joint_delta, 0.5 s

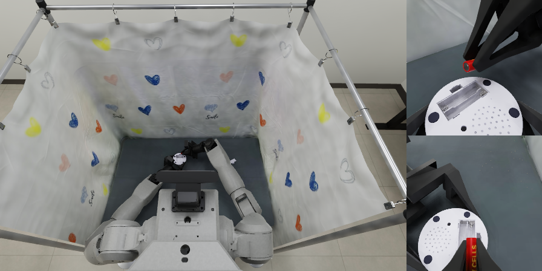R joints -20 -13 31 77 8 -11 68, 569 68 76, -1 85 -52, 100 1 0, 10. L joints -2 34 -32 -93 27 -2 9, 543 94 33, 75 -62 -24, -63 -78 2, 85. Camera -87 -35 1385, 52 -2 -86, -1 -100 2

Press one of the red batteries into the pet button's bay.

R496531508463498511489490 L500500500500500500500460
